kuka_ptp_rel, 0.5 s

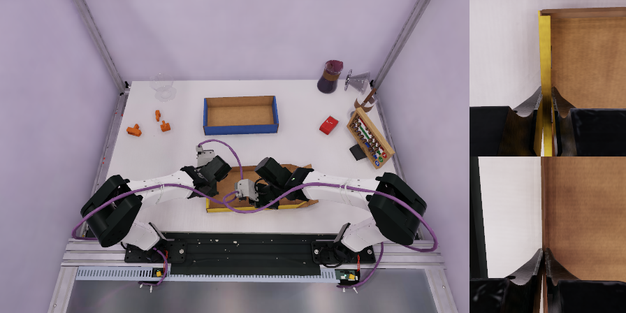R joints 54 83 44 -23 -19 -34, 145 -39 43, -3 56 -83, 100 5 0, 3. L joints -47 82 40 -28 -25 -45, 217 146 22, 53 4 -84, 5 -100 -2, 8. Camera -179 25 966, 49 2 -87, 1 -100 -2

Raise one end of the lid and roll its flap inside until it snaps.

R: PTP_REL {A1 1.86, A2 -2.74, A3 -1.26, A4 -0.31, A5 1.22, A6 1.81}
R: GRIP(22.2)
L: PTP_REL {A1 0.17, A2 -0.08, A3 -0.22, A4 0.49, A5 0.36, A6 0.30}
L: GRIP(0.0)
